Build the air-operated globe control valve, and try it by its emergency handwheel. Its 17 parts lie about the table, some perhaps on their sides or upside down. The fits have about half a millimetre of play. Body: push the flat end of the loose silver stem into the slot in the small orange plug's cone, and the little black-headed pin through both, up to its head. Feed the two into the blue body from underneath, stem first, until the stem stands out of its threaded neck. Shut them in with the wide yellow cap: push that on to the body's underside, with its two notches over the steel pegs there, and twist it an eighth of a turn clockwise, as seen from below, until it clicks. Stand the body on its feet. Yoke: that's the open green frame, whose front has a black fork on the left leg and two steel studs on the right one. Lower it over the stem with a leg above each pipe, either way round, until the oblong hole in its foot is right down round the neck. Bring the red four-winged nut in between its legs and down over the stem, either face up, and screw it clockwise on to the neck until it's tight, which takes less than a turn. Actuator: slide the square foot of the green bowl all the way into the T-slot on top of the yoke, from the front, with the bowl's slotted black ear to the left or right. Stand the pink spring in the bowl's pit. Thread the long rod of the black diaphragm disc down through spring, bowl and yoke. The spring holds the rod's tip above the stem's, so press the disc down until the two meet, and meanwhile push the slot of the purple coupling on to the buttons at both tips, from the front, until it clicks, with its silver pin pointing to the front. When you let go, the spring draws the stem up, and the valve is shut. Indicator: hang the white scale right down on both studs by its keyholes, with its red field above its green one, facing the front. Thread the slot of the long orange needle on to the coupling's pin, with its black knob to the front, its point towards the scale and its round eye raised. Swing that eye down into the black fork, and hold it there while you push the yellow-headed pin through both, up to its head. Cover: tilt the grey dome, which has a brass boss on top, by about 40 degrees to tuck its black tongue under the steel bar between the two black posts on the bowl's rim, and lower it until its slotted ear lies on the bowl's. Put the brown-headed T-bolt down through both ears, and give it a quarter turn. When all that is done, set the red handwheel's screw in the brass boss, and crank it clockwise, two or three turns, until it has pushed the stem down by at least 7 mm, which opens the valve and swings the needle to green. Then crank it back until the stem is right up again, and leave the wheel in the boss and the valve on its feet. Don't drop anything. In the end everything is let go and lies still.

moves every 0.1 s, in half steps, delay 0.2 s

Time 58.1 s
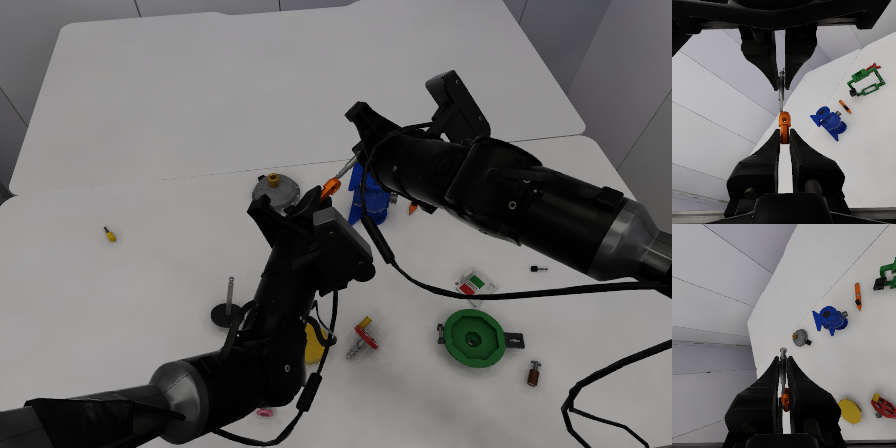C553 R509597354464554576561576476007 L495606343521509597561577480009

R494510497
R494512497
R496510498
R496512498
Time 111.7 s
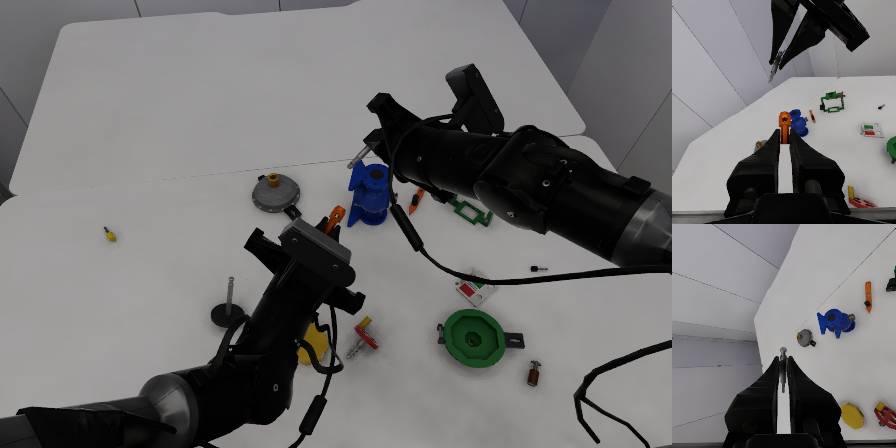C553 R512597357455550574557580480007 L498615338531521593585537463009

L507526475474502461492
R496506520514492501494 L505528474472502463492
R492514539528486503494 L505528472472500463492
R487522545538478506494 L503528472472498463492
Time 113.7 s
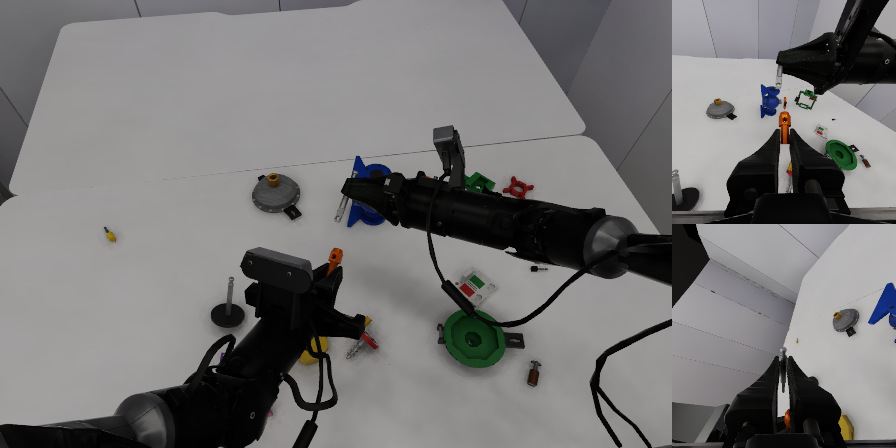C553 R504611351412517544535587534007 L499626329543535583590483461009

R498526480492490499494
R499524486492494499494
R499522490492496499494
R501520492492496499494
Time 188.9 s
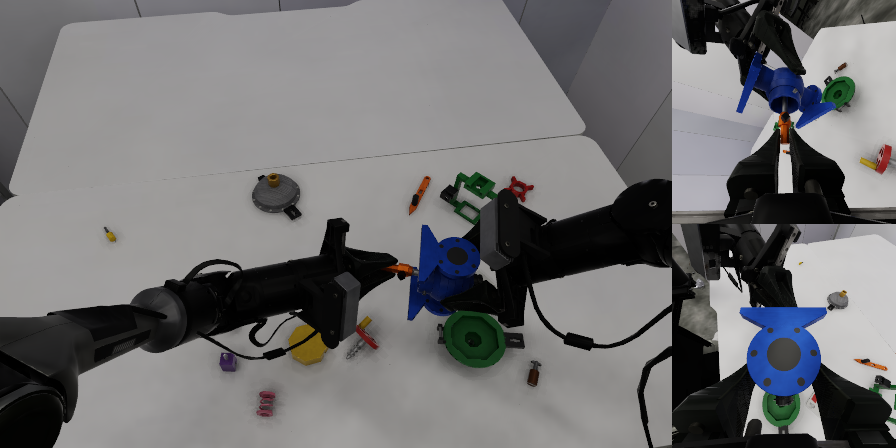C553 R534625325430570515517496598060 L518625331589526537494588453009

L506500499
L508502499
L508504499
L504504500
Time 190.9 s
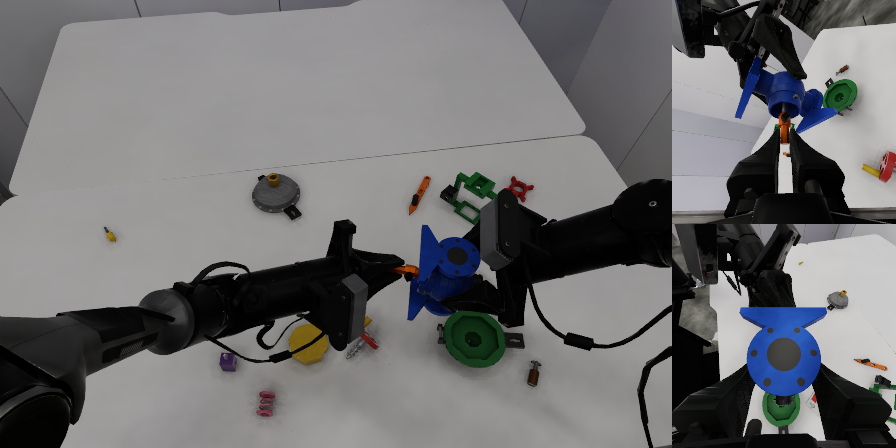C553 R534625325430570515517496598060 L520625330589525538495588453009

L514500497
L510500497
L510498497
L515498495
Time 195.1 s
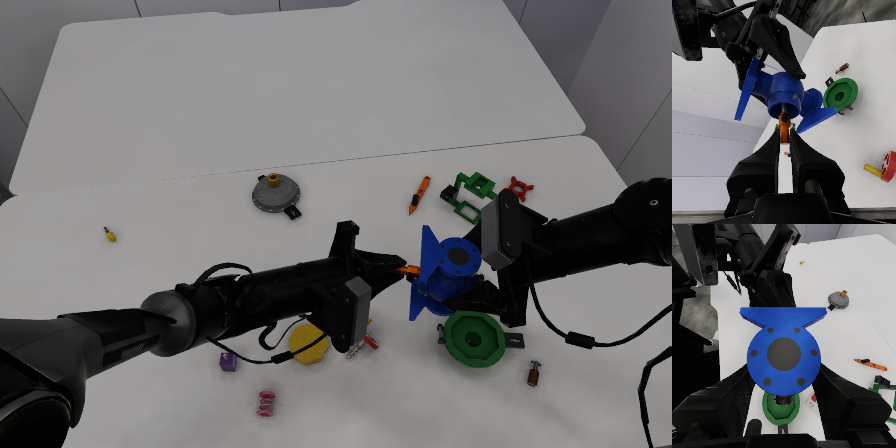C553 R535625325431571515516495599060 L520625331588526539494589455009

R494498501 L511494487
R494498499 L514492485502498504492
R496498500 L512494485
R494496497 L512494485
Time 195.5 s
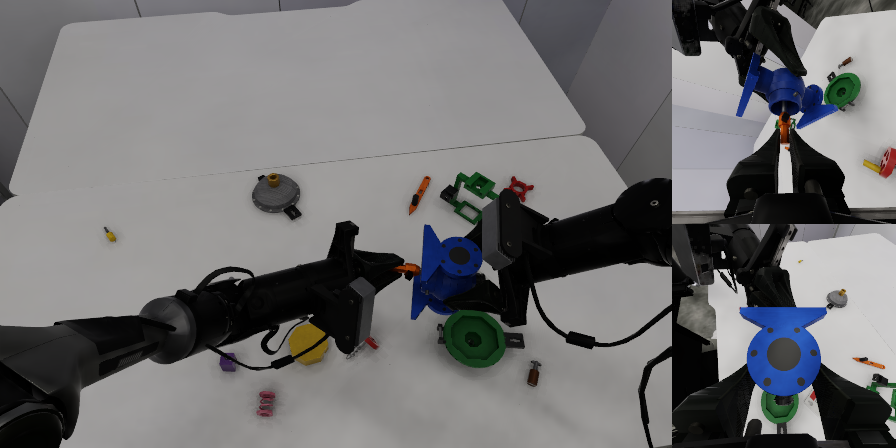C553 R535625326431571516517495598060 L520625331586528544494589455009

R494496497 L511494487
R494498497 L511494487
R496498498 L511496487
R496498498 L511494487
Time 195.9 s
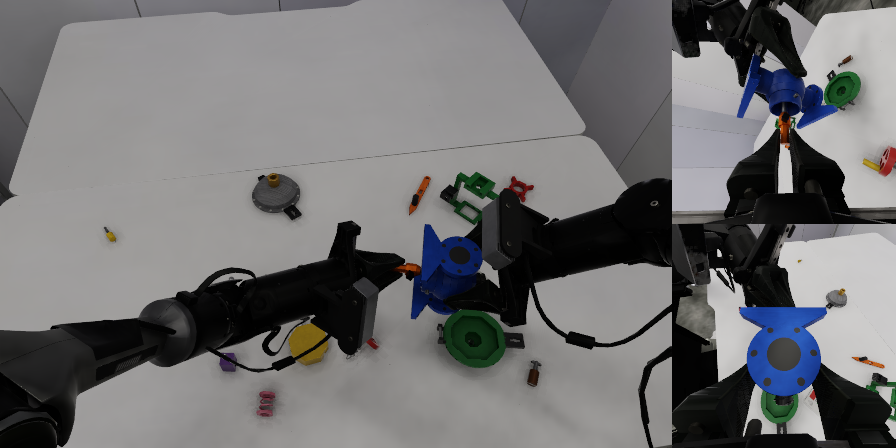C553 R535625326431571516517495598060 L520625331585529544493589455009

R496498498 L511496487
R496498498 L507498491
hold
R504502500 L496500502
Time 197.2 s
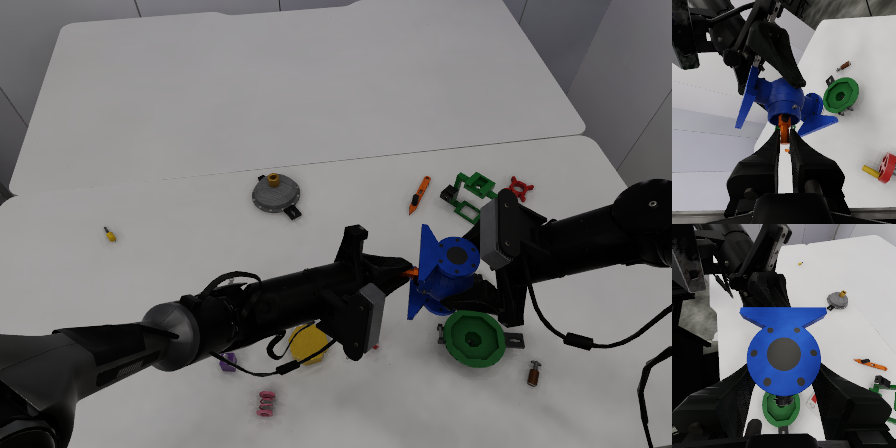C553 R534625325430570515517496598060 L522624329586528543492589456009

L508500501
L510500501
L510502503
L512502501
L514500501
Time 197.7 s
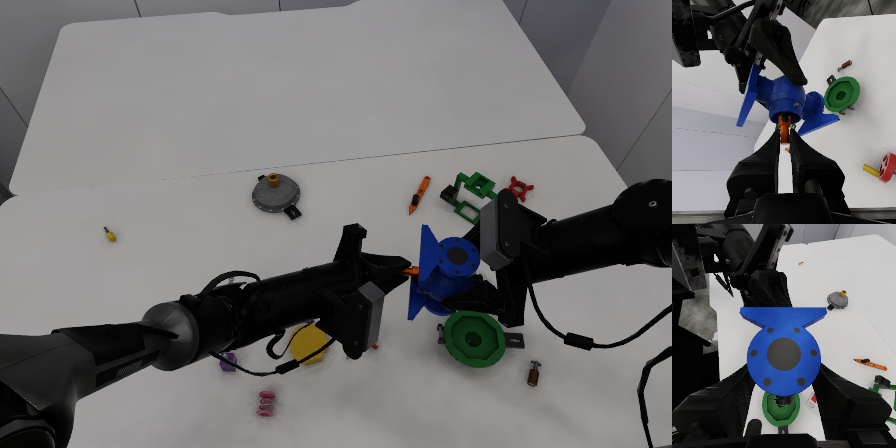C553 R534625325431570515517496598060 L522624329586528543493589456009

L514500499
L514500499
L514502499
L514502501
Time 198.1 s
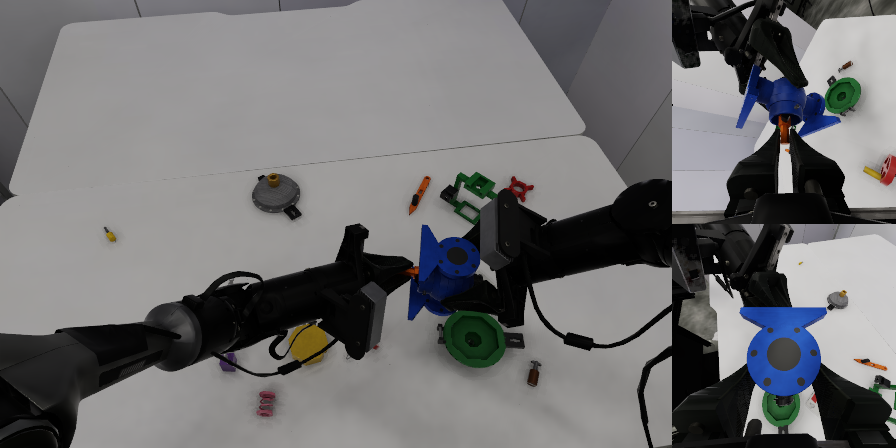C553 R534625325431570515517496598060 L522624329586528543493589456009

L514502501
L512502501
L510502501
L510502503
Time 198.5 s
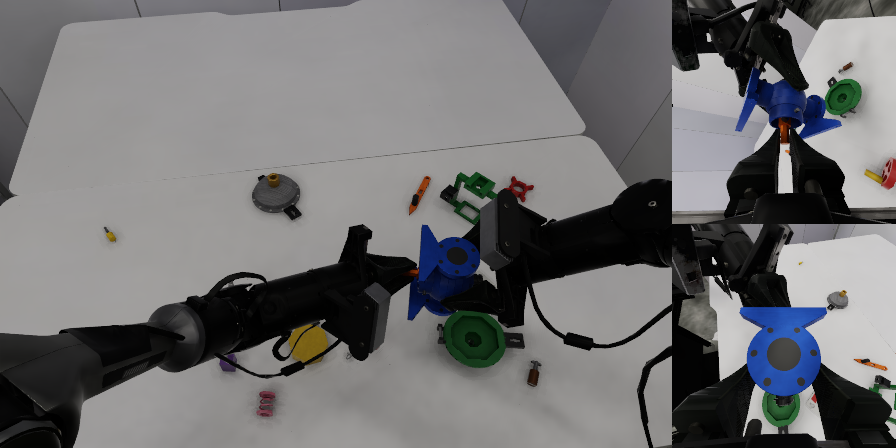C553 R534625325431570515517496598060 L523624329586528543494589456009

L510502503
L508502503
L506502501
hold
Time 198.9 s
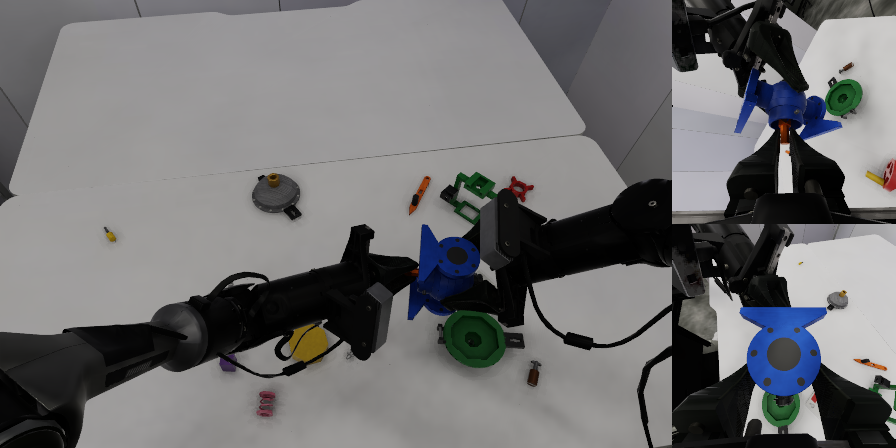C553 R534625325431570515517496598060 L524624329586528543493589456009

hold
hold
hold
L500500500500500498514
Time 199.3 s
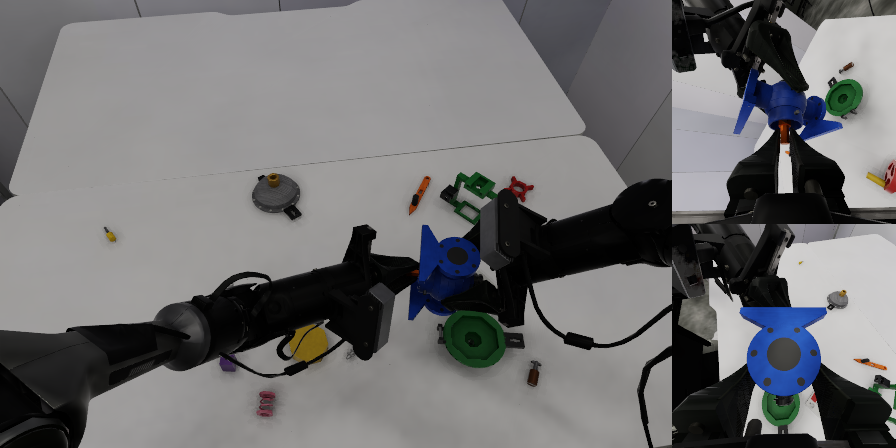C553 R534625325431571515517495598060 L524625329586528543493590456009

L500500500500500498507
hold
hold
L488498501
L480498502
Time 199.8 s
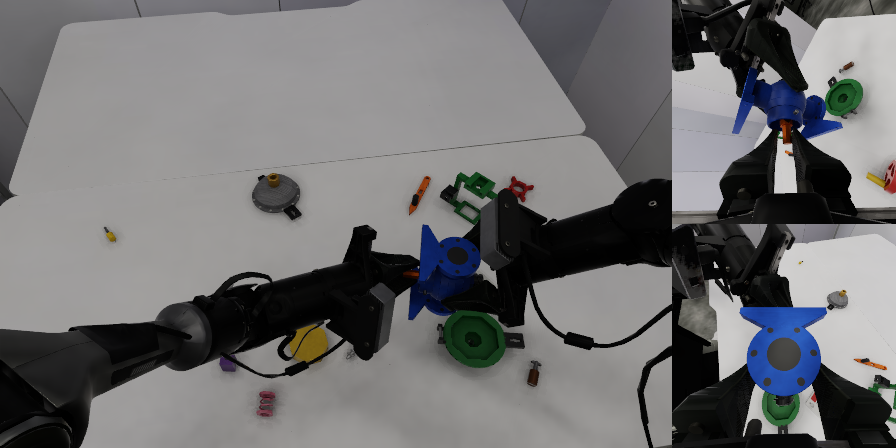C553 R534625325431571515517495598060 L524625329586528543493590456016

L476500503
L474502501
L474502499
L474500499
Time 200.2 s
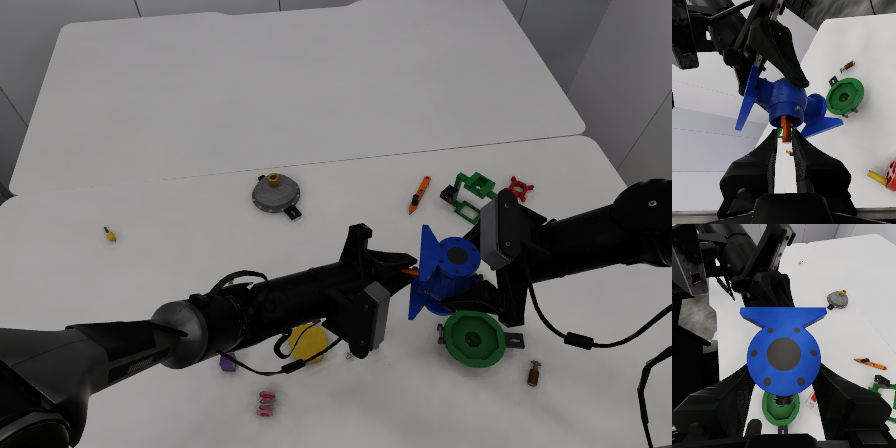C553 R534625325431571515517495598060 L523625330586527543494590457016

L474500499
L478500498
L484500496
L490500495
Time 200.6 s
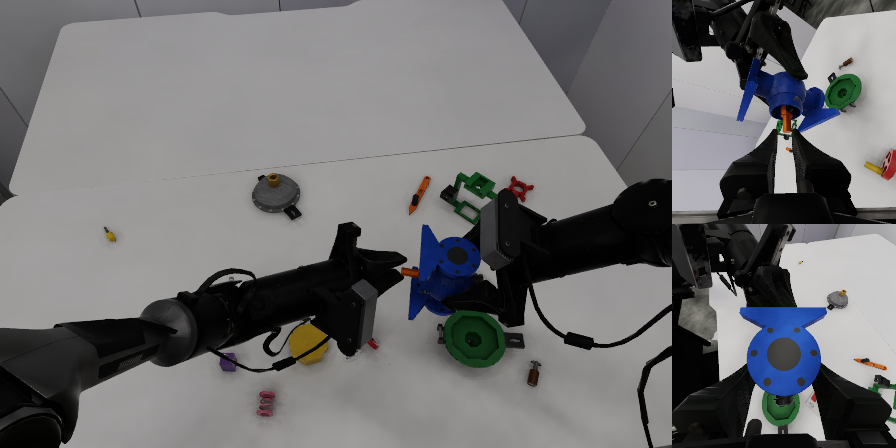C553 R534625325431571515517495598060 L520625330586527543494590457016

L492500495
L492498495
L492500497
L496500498
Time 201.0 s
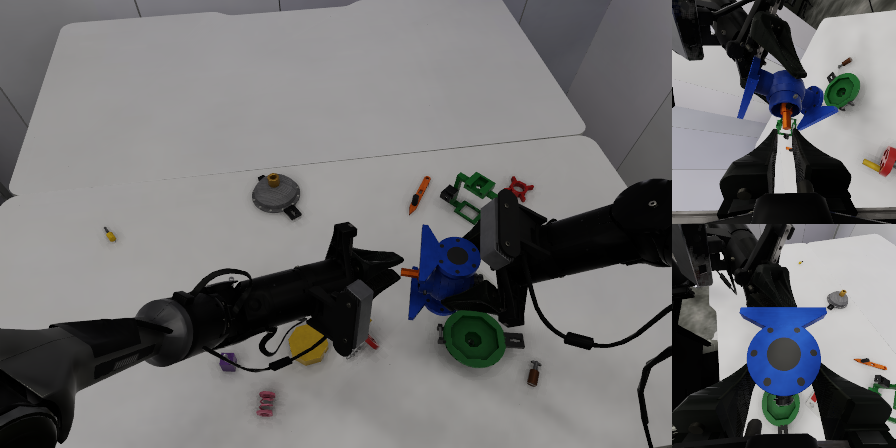C553 R534625325431571515517495598060 L519625330586527543494590456016

hold
hold
hold
L496504498
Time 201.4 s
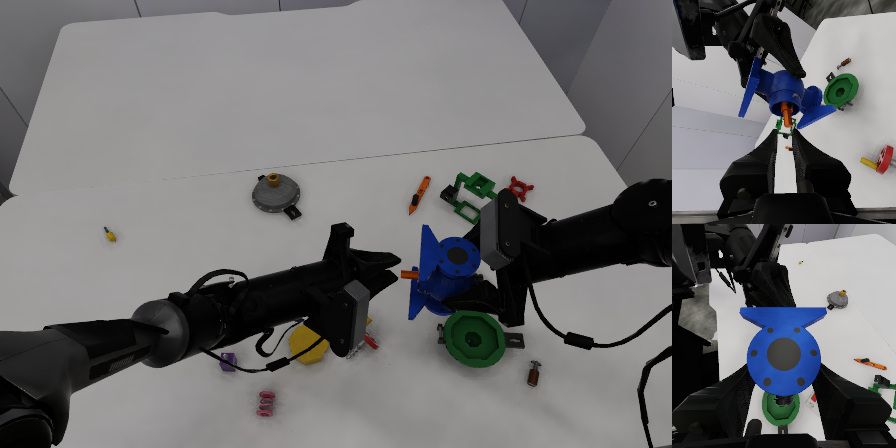C553 R534625325431571515517495598060 L518625330586527543494590456016

L492508495
L494506497
hold
hold
hold
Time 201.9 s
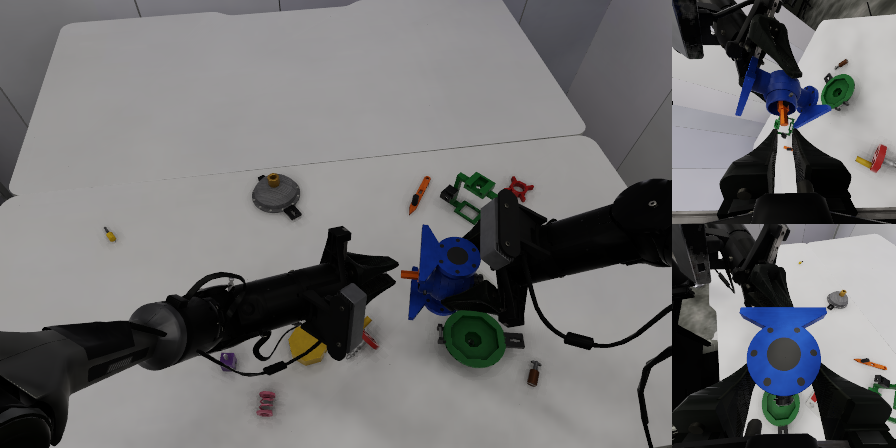C553 R534625325431571515517495598060 L518626329586527542494589455016

L500500502502498502484
L498500500502498502484
hold
L498502504
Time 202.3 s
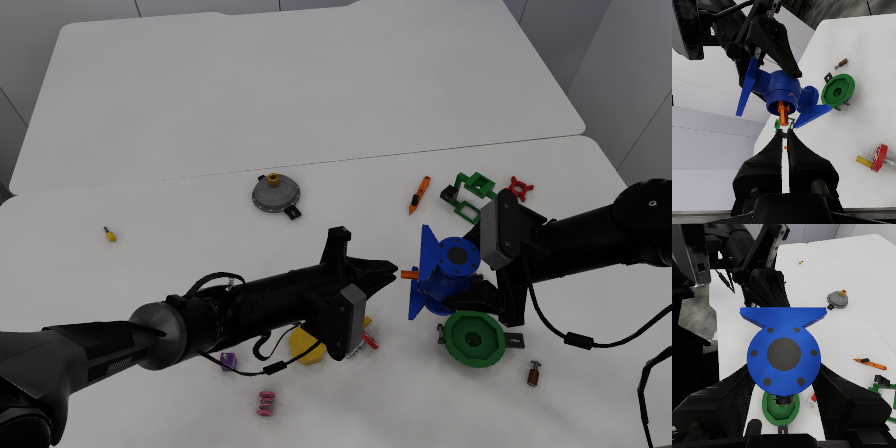C553 R534625325431571515517495598060 L518625329586527543494590456000

L500502504
hold
hold
hold
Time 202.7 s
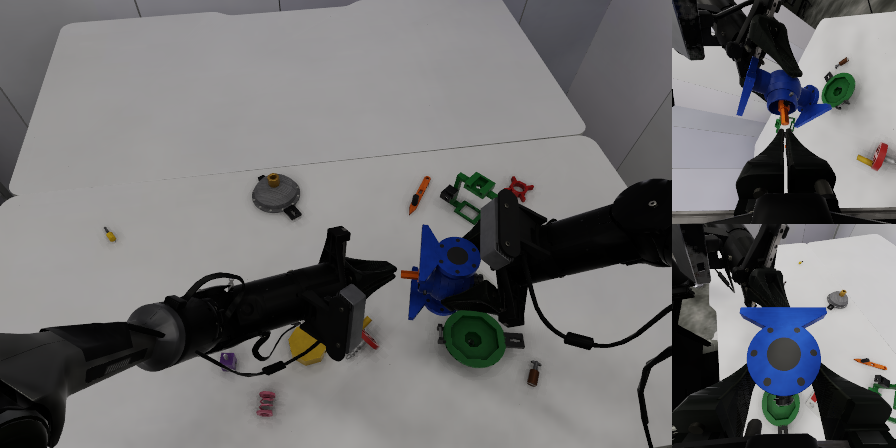C553 R534625325431570515517495598060 L517626329586527543494590456000

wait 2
L504498498
L506498499
L510498499
L512498497
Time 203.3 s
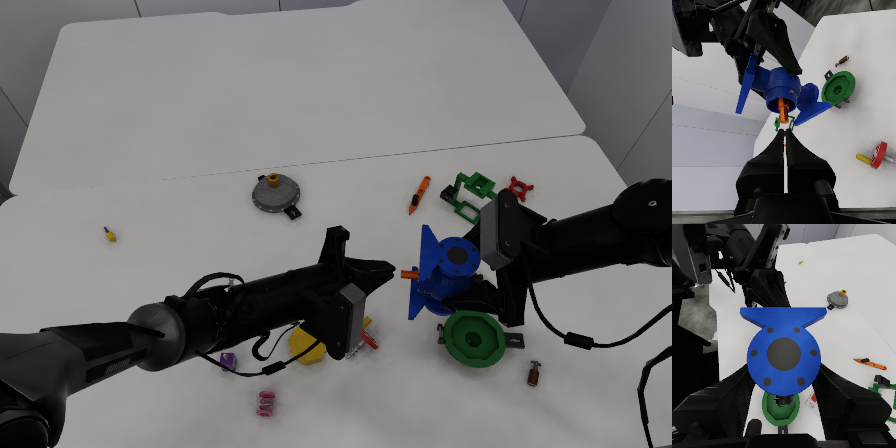C553 R534625325431570515517495598060 L517626330585528544494589456000

L512498497
L512498497
L514498497
L514498499
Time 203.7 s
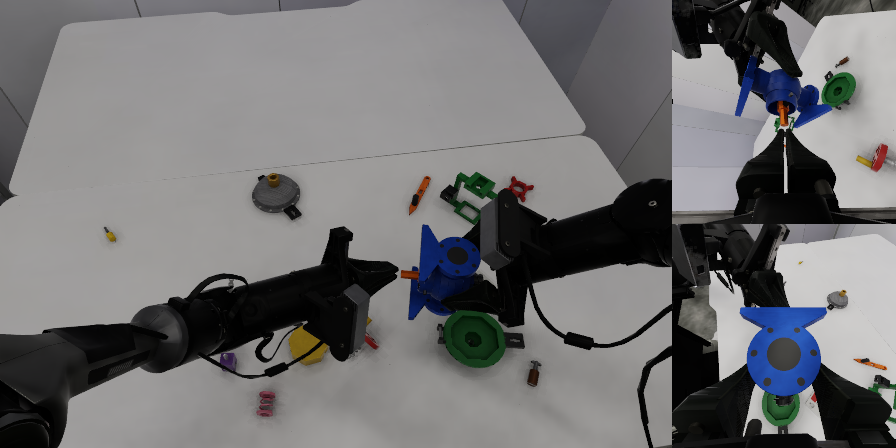C553 R534625325431570515517495598060 L518626329585528544494589456000

L514498499
L514500497
L516500498
L517500496
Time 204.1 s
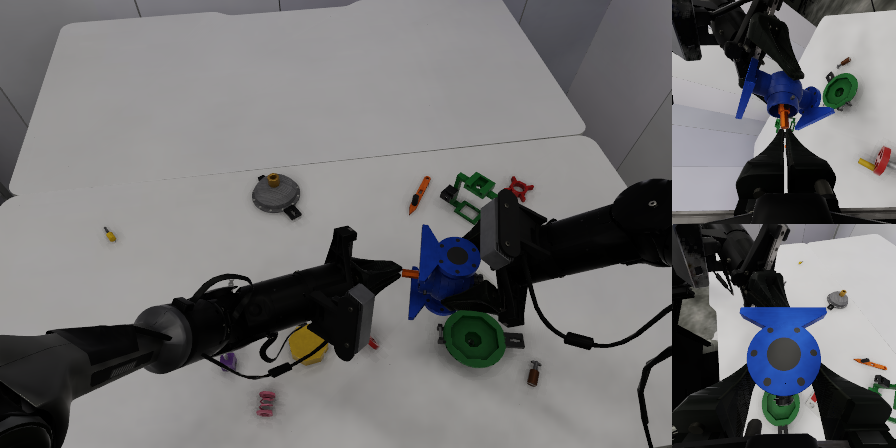C553 R534625325431570515517495598060 L519625329585528545494589456000

L517502496
L517504496
L516504498
L516504498
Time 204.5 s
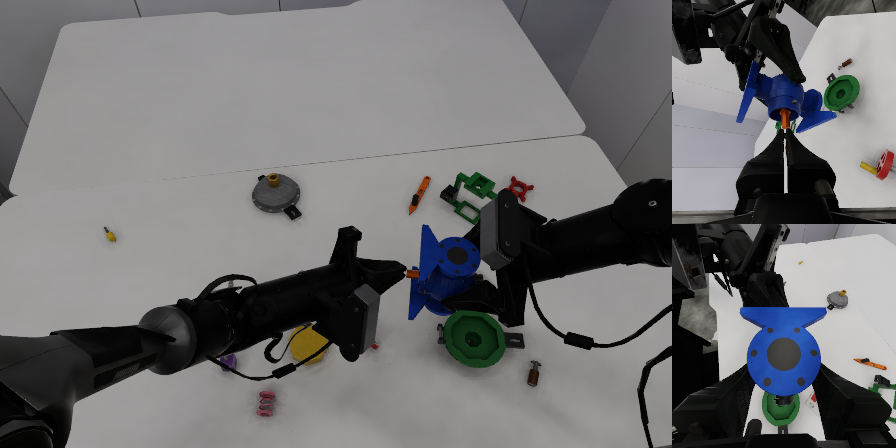C553 R534625325431570515517495598060 L520625329585527545494590456000

L517504496
L517504496
L517504496
L519504494
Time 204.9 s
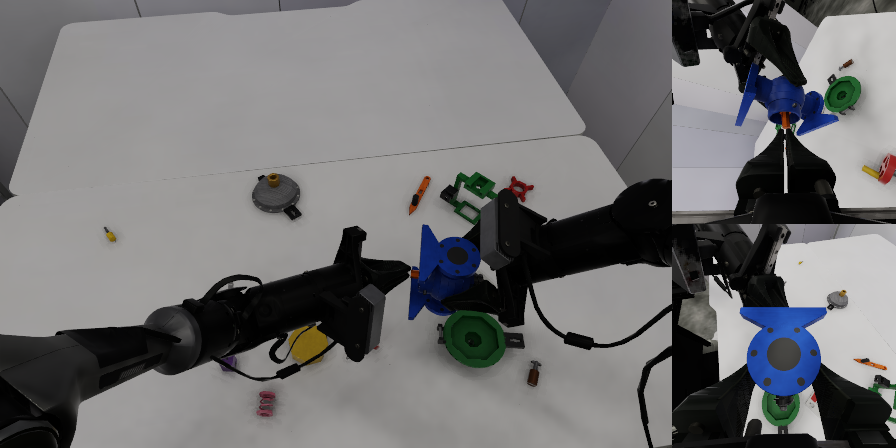C553 R534625325431570515517495598060 L522625329585527545495590456000

L517502494
L517502492
L515504492
L511504495
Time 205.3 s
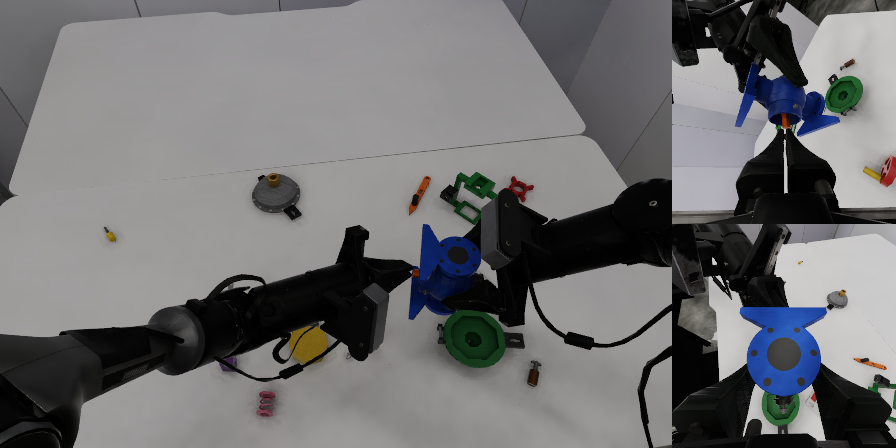C553 R534625325431570515517495598060 L523625329585527545495590456000

L508504499
L508504499
L506502497
L504502496
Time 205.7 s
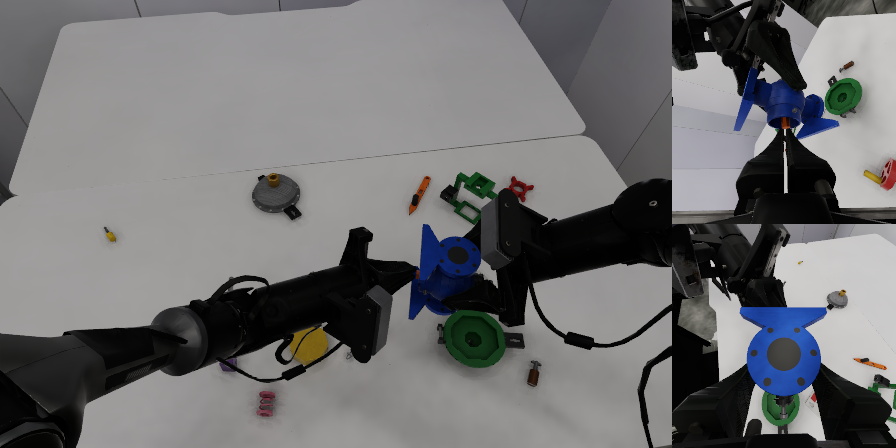C553 R534625325431570515517495598060 L523625329585527545494590456000

hold
hold
hold
hold
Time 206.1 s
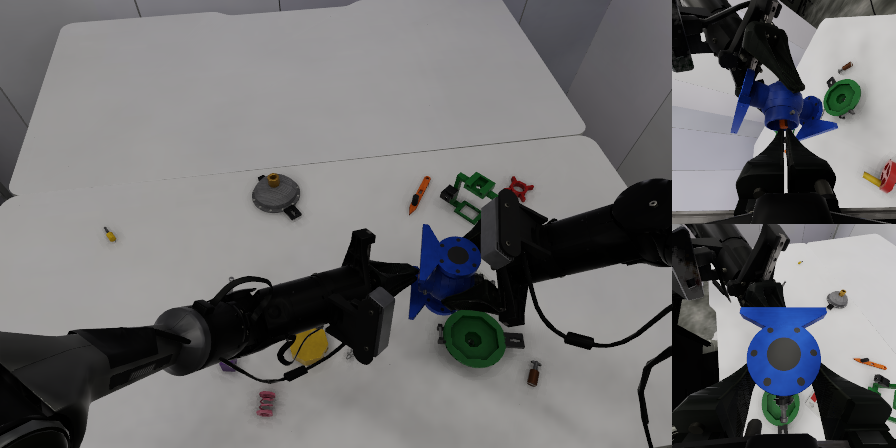C553 R534625325431570515517495598060 L524626328585528544494589456000

hold
L484498502
L469498505
L461500504
L457500504
L464500502
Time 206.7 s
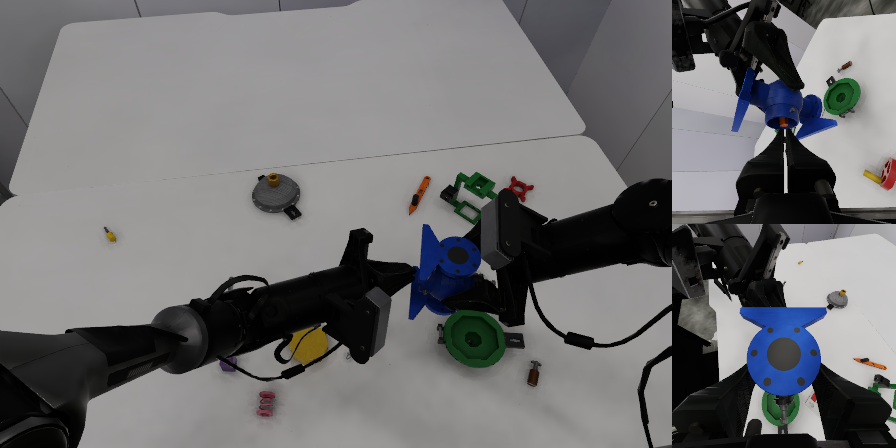C553 R534625325431570515517495598060 L523626329586527543493590457000

L470498501
L474498499
L474498497
L474500497
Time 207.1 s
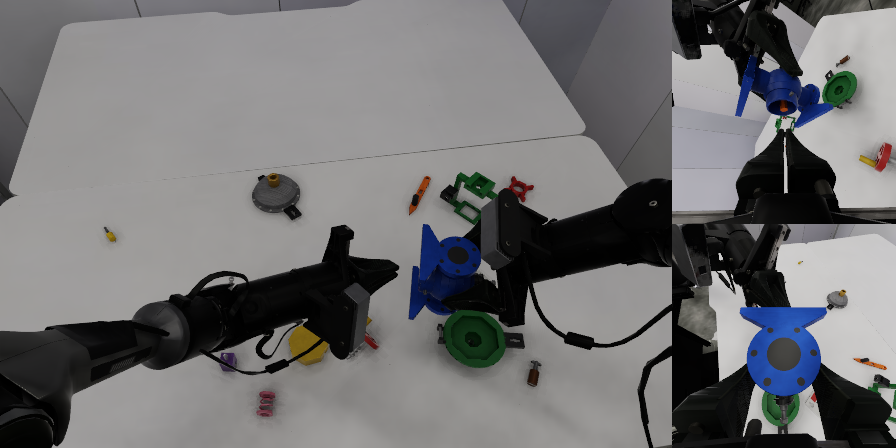C553 R534625325431570515517495598060 L518626330586527544493590457000

L474500497
L482500498
L486500497
L490498497
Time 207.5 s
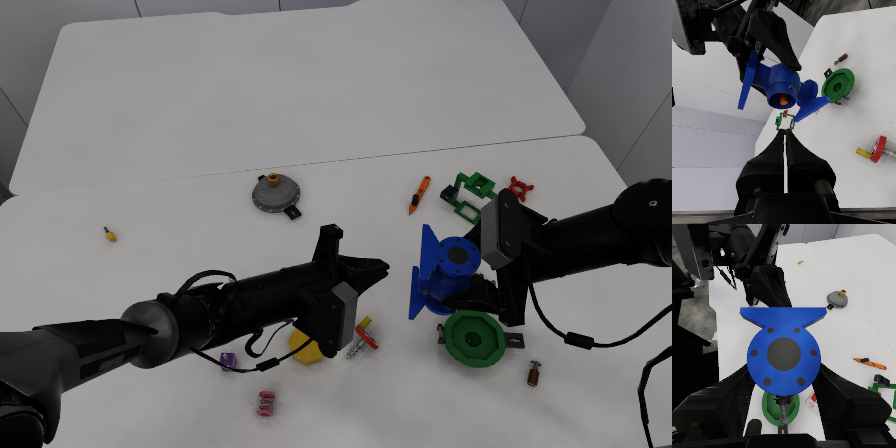C553 R534625325431570515517495598060 L515626330586527543493590457000

L490498497
L492498497
L492498497
L494500497
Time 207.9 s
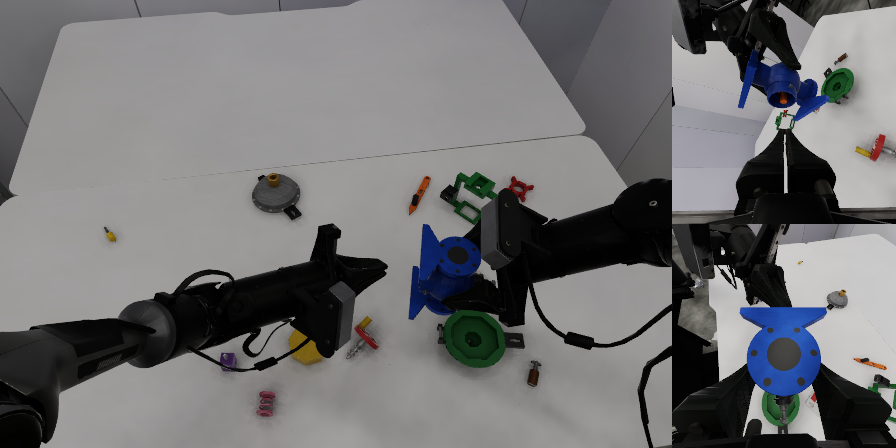C553 R534625325431570515517495598060 L514626330586527543493590457000

L496500498
hold
hold
hold
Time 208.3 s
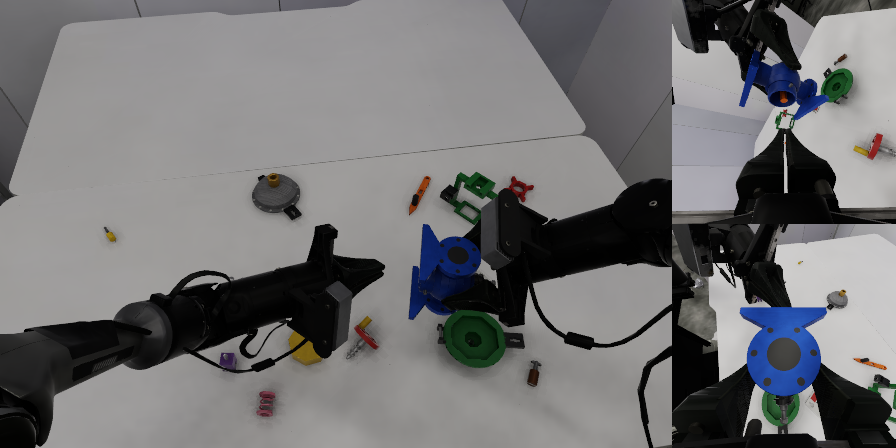C553 R534625325431570515517495598060 L514625330586527543494590456000

L494514523492488503540
L487528545483474506540
L479538562477464508540
L474544572473456509540
L473544566471456509540
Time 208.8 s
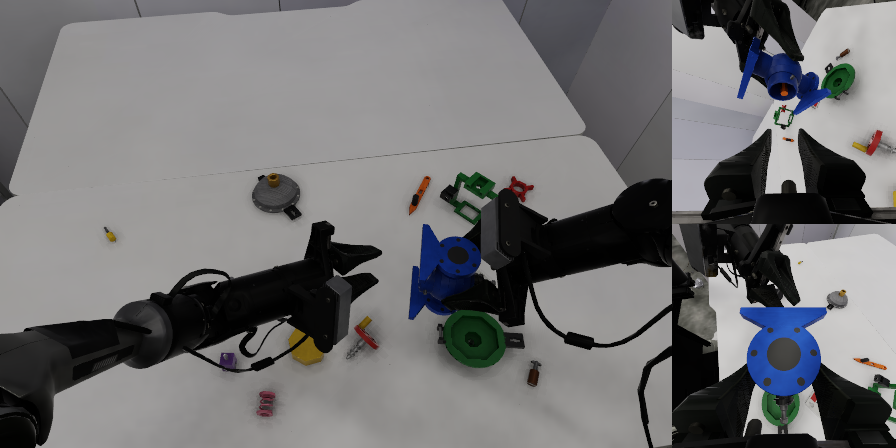C553 R534625325431570515517495598060 L512627333582531548496587452038

L471542561469456507525
L470542553467458507508
L469542547467458505500
L470544537465460504500
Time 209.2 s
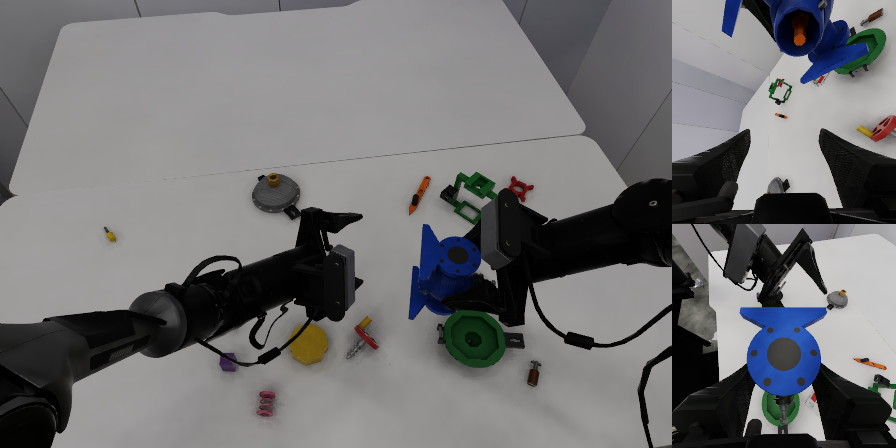C553 R534625325431570515517495598060 L506634344566544562507578438085

L471544529465460504500
L472544521464462502500
L474544515464462502500
L473542509464462502500
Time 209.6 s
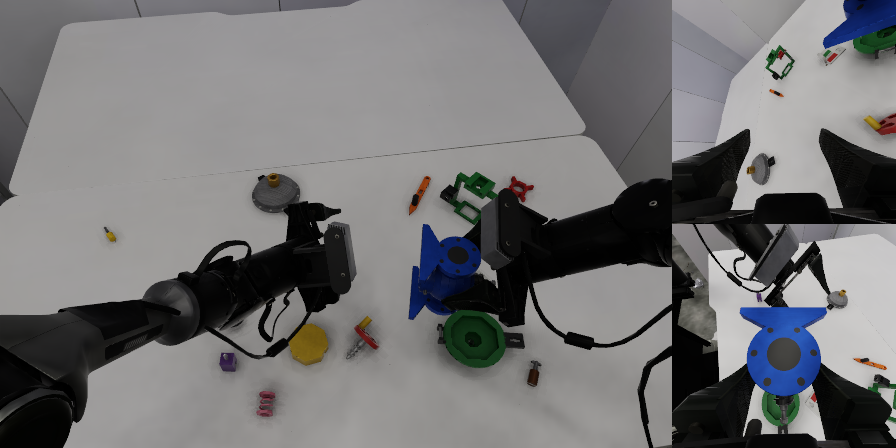C553 R534625325431570515517495598060 L500640349550556566520566428085

L473540505464462502500
L472538501464460500500
L472536501466458500500
L472534497468458503500
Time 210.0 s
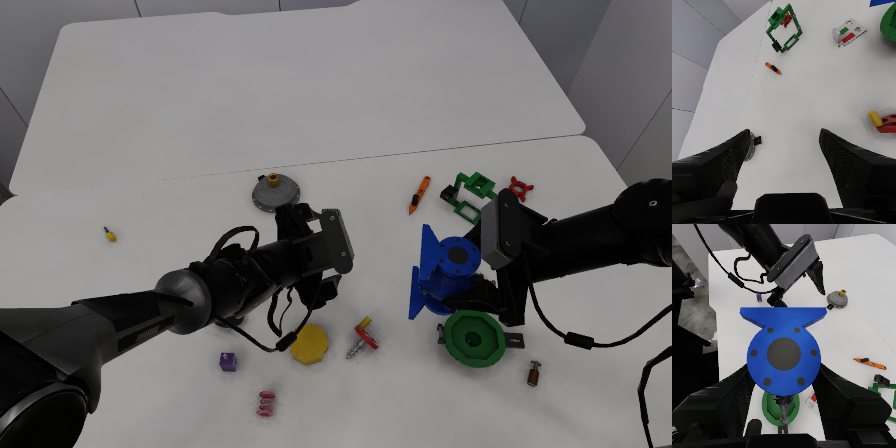C553 R534625325431570515517495598060 L495645351538567563534554423085

L470530495471458505500
L473530487469460505500
L474530483470460503500
L481530474466462502500
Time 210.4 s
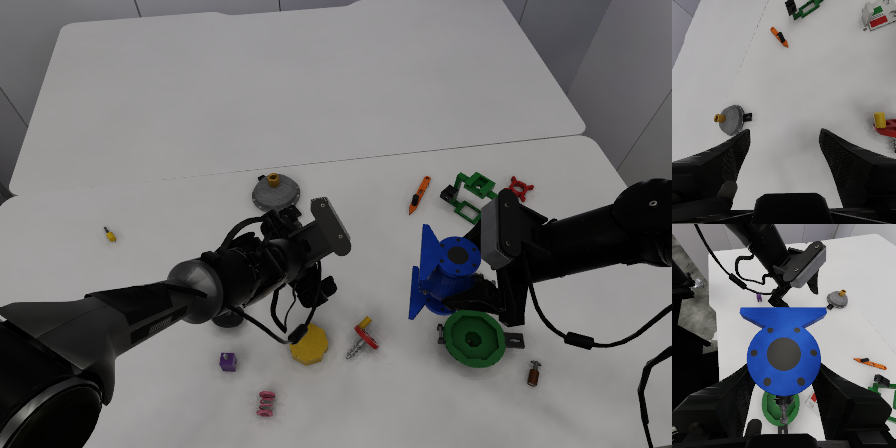C553 R534625325431570515517495598060 L490649350523578558552541425085

L486530464464462502500
L493530455462464500500
L495530447460466500500
L502530440458468500500
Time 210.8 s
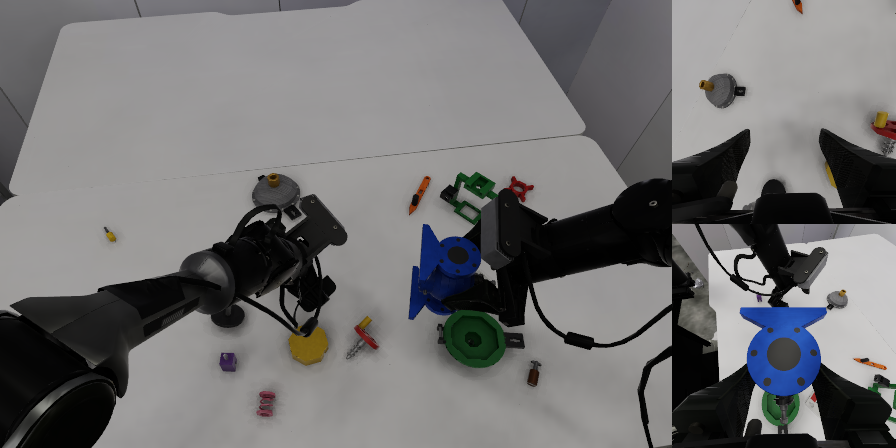C553 R534625325431570515517495598060 L486653347510587548568529432085

L507530434456470499500
L511528431456474501500
L515526431460478502500
L514520441466484500500
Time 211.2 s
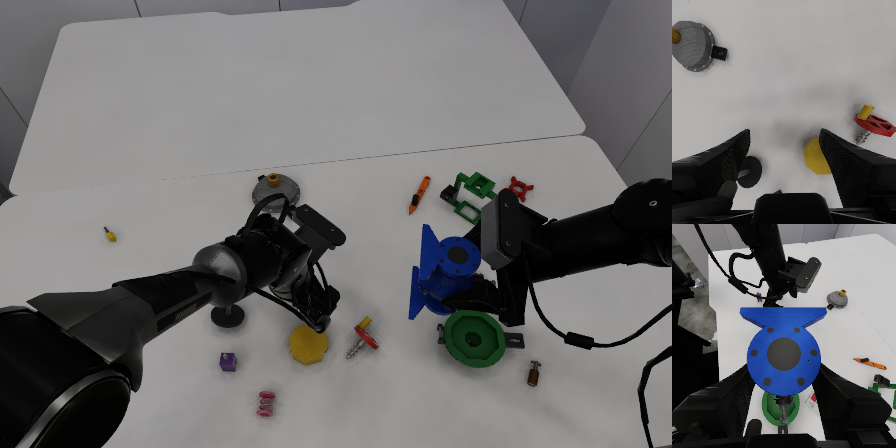C553 R534625325431570515517496598060 L485657338504595530580515442085

L513518449472488501500
L513514457476492501500
L514512461480494502500
L511510467482496502500
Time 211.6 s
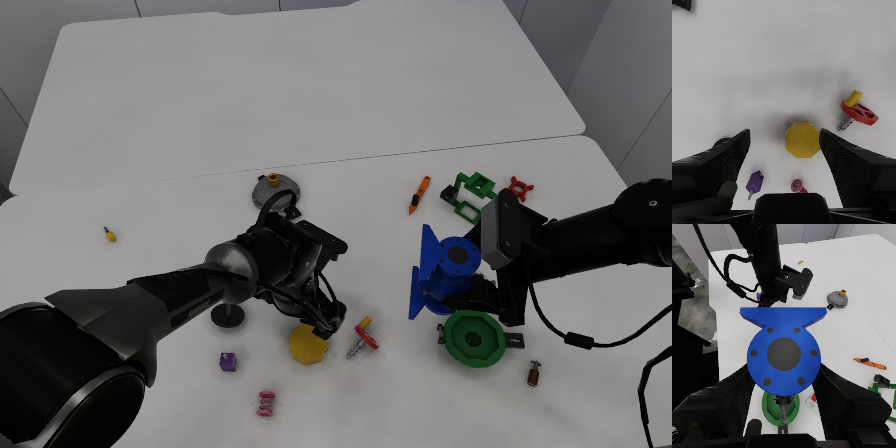C553 R534625325431570515517496598060 L487660330502599514585506448085

L511510471484498502500
L511510473486498503500
L511510471486498501500
L511508471486498501500
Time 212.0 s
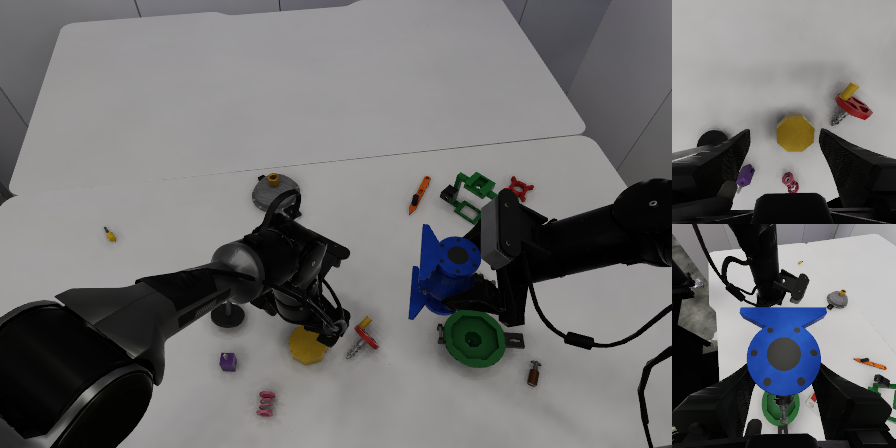C553 R534625325431570515517496598060 L488661326501600507587503451085

L508506477488498501500
L508506483492500503500
L507504487494502501500
L507504489494502501500
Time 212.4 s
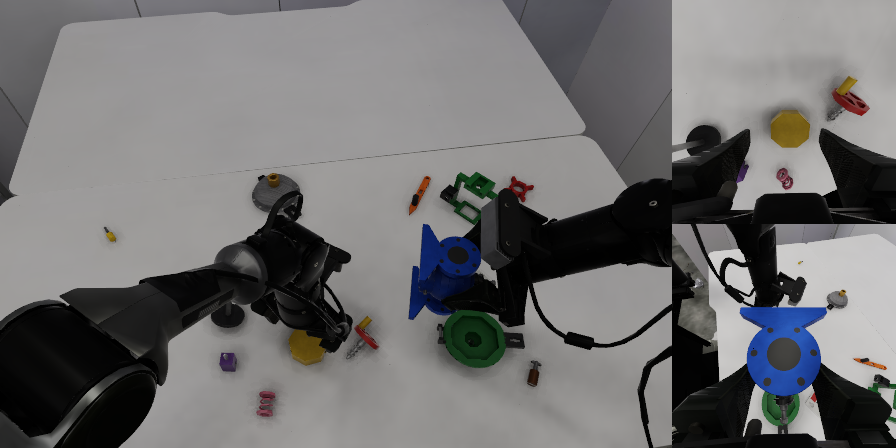C553 R534625325431570515517496598060 L488662324501600503588501453085

L505504490494502501500
L505504490494502501500
L505502490
L505500494
